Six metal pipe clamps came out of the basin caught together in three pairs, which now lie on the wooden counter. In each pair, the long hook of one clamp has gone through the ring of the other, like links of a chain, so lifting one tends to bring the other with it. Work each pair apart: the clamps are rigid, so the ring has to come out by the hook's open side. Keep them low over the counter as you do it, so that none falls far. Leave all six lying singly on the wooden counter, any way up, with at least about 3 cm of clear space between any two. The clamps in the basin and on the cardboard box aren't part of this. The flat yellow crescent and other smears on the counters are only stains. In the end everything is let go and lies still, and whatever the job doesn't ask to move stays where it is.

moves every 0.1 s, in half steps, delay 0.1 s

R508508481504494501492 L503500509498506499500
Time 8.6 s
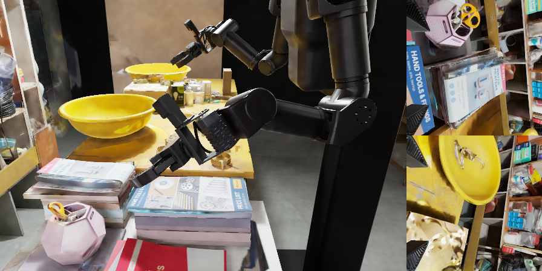C522 R462560611422556472468502595103e576549583 L457598418424560525530499595103e587556426

R517516463510488503493 L505500518494510498500
R525526447511482504480 L507498525490514497500
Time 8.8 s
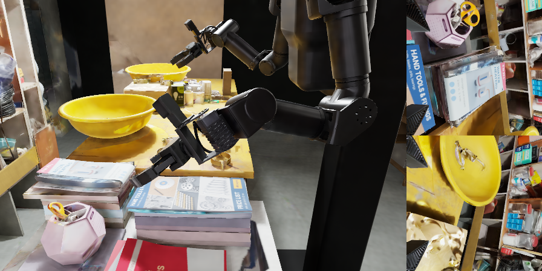C522 R462560609422556472465499594101e577550583 L458598419425561526532500595103e587556426

R529530438513478504483 L510498530490518497500e509486444
R527528446511482504488e556502496 L509498526492516498500e510484440
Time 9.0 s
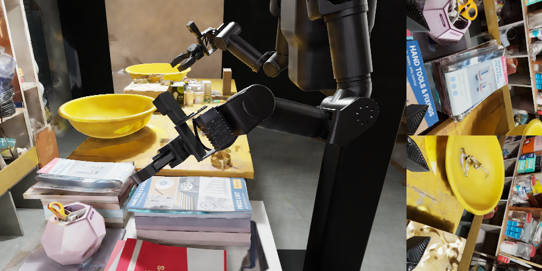C522 R465562603423556469459494591091e582551581 L458598422427562528537502593103e587555423

R525530445511482504481e556498500 L513502521489516496495
R528532442515480505485 L512500531490518497495
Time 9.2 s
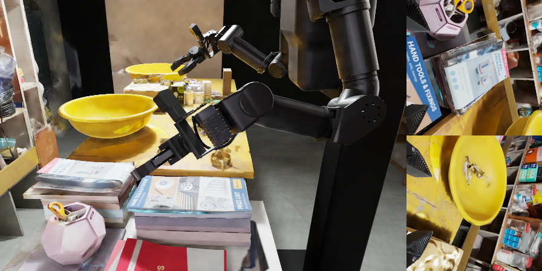C522 R467564598424556466453489588081e587551580 L459597424429564530542505590103e588553417

R529532440513480504489 L512500531490518497500
R529532438513480504480 L510500530490518497500
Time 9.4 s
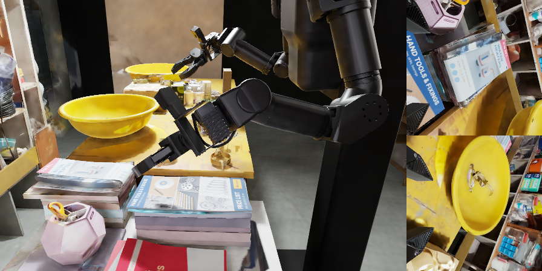C522 R469567592425556464447483583070e592551579 L460597427432565532548507587100e588553415

R527530437515480507484e553486510 L510500535490518497500
R526530441513480506488e551482518 L510498530490518497500
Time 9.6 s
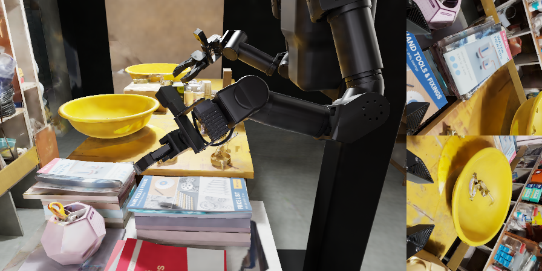C522 R471569585426555461442477578060e596550578 L461598430434567534553509584099e587552413

R530532442516478503487 L509496532492518498500e488488469
R526530435515478505490 L507496533490518497500
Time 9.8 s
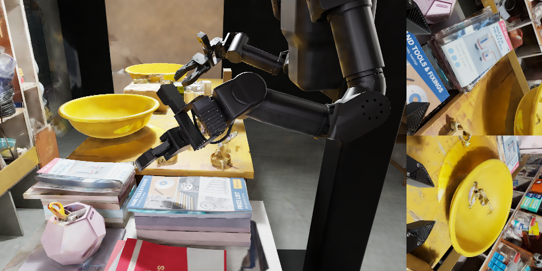C522 R474572580428556459437472572052e601549580 L462598434438569537559511580099e586551410

R523526438513480506493 L507498531490518497500
R523528438513482506500e531484514 L507496533492518500500
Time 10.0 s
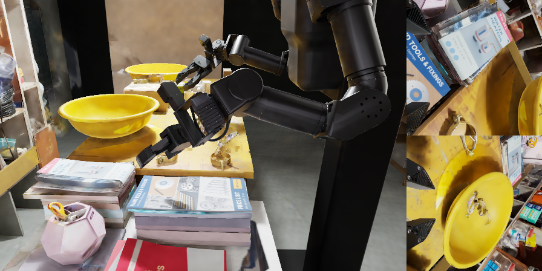C522 R476575572430556456432465564044e605548580 L464598438442571539565513575099e585549407

R524528436514480508500e530480519 L508496534492520500500
R526528437513478506500 L508496534492518498500
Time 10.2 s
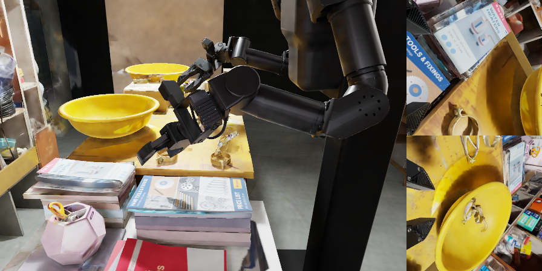C522 R478576565431556454429459557044e607546582 L465598441445573541570514570099e583549405

R525528439513480506500 L507496533492518498500
R522526436514480508500 L507496538492520498500
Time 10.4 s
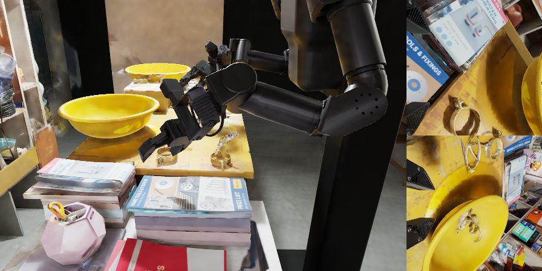C522 R480578561432556453427456552044e609545582 L465598444447574541573515566099e582548403

R521524437513480506500 L507496533492518500500
R521524437510480507500 L507496533492518500500
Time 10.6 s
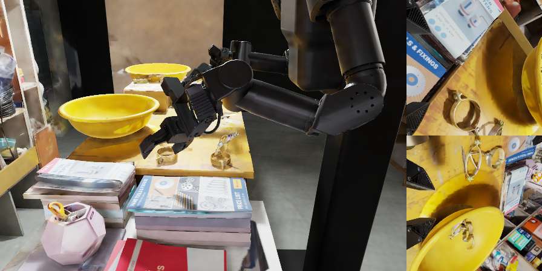C522 R482581553435557450424450542044e610544583 L466597448451576543579517560099e579547401

R520524433512478510500 L509498538492520498500
R521526437512480508500 L506498535492518498500
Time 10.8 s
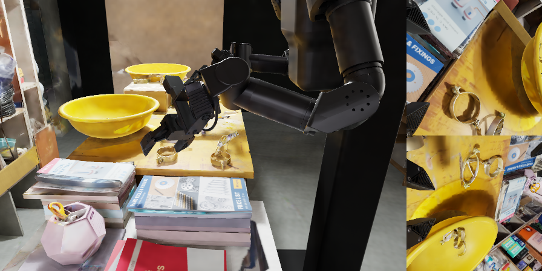C522 R483582548435556449424446536044e611544583 L467597451454577544582517555099e577546401

R517522436512480508500 L507498533494518500500
R519522432512478508500 L508498536494520500500
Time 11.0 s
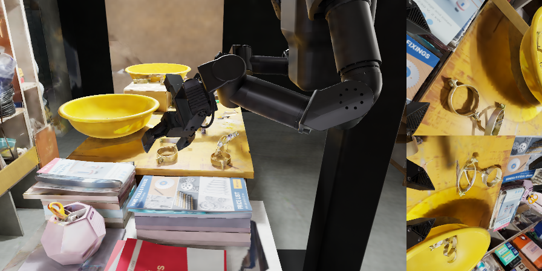C522 R485584542437557447424442528044e610544584 L468597455458578545585518549099e575546400

R516518434510480509500 L508500534492518498500
R514516435509480511500 L506498535492518498500
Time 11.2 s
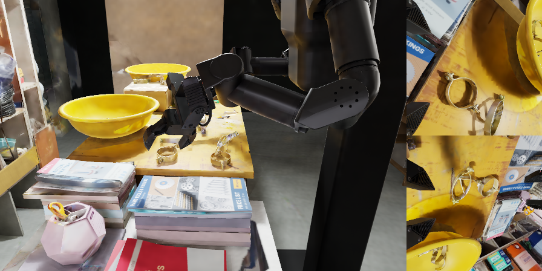C522 R487587535439557445424438520044e610544584 L470597458461580546588518543099e572545399

R515518431511478512500 L507498538494520498500
R514516435512480510500 L508498534494518498500
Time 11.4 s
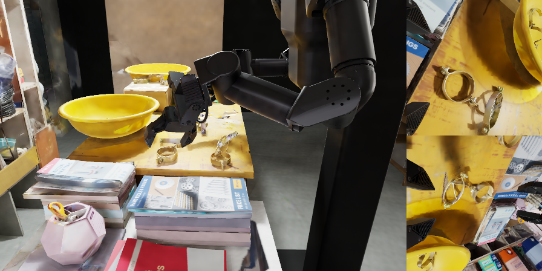C522 R488588529441557443425434512044e609544584 L471597462465581547591518536099e569544399

R512514433510480509500 L508500534494518498500
R511512436507482511500 L507500533494516498500
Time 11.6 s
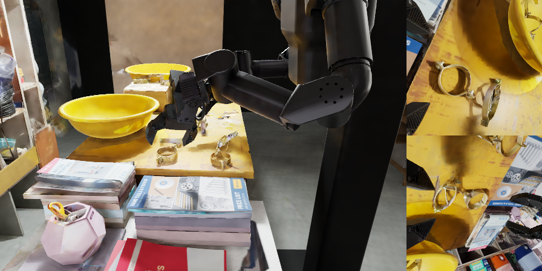C522 R490590520444557440428431501044e607545584 L472597467470583548594518528099e566544399

R509510444505484510500 L506498527494514498500
R509510457506486506500 L504498522496512499500
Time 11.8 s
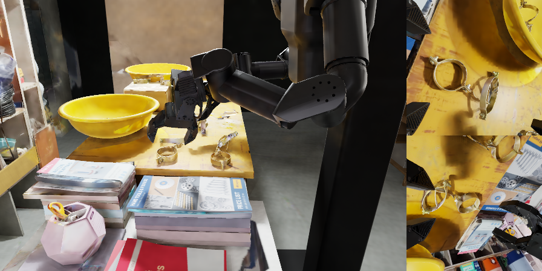C522 R491591516445557439430429497044e606546584 L473598469473583548595517524099e564543399

R506506466505490506500 L502500515498508501500
R504504472503492505500 L502500513498508501500
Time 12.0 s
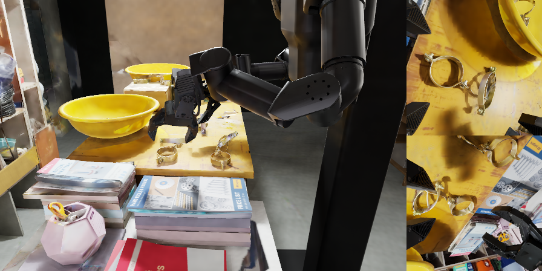C522 R491592512446557438432427492044e604546583 L473597471475584548596517521099e562543399

R503506476503492503500 L505500512498506499500
R502504480503494503500 L501500509498504499500
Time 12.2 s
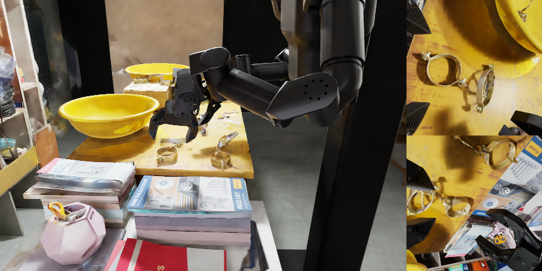C522 R492593509447557437433426490044e604547583 L474597473476584548597518518099e561543399

R501502482503496503500 L501502509498504499500
R503502484501496502500 L503502509498504499500
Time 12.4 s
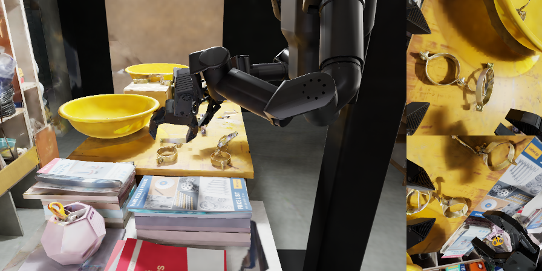C522 R492593508448557437434426487044e603547583 L474597474476585548597518517099e561543399

R503502484501496502500 L503500509498504499500
R502504486501496502500 L501500509498504499500
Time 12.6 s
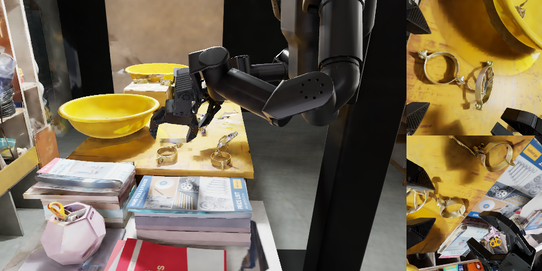C522 R492593506448557436435425486044e602547582 L474598474477585548597517515099e560543400

R502502488 L501500504
R500502494
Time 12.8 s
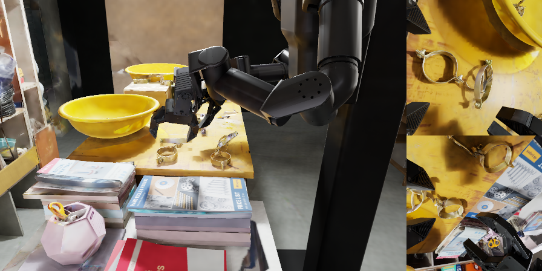C522 R493594505448557436436425485044e602548582 L474598475478585547597517514099e559543400

hold
hold
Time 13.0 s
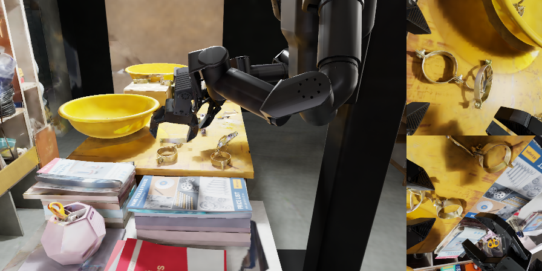C522 R493594504448557436436425485044e602548582 L474598475478585547597517514099e559543400

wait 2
R495502503506494500505 L499502502501502498500
R492506506511488499505 L498504501
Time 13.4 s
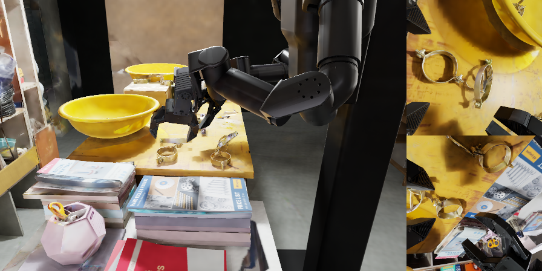C522 R493594504449557436436425484044e601548582 L475598475478585547598517514099e559543400

R486506510517484499512 L495506503499502498500
R483510514523482499510 L496508505497504495500
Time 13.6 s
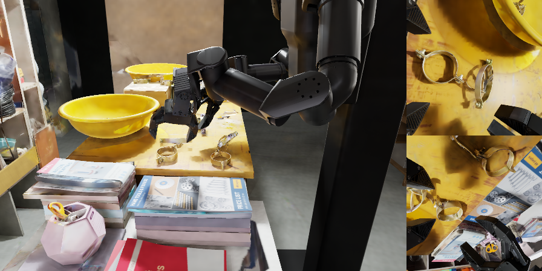C522 R492595505453561436436426477048e598548584 L474598475479586547598516513099e558543400

R477506514525478499516 L494508506497504495500
R475508513527476500512 L491506503497502497500
